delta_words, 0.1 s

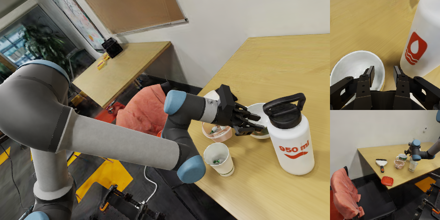R 28 531 447, 68 73 -3, -8 4 -100, 35. Camera 655, -34 56 76, 86 51 0

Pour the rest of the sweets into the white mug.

R left 23 up 17 near 10 tipnear 2 ccw 16 tipleft 2 open 40
